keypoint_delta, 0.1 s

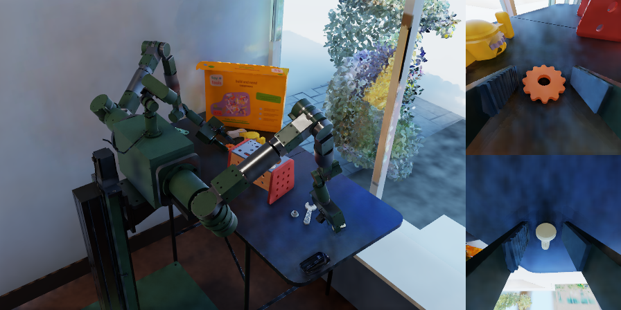R 385 1261 1367, 35 93 15, -40 0 92, 42. L -19 1270 1943, 78 50 -37, -42 -1 -91, 68. Camera 1287, 0 56 83, 100 0 0

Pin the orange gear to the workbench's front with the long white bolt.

R499502500499500506502500497 L500500500498500495502500504
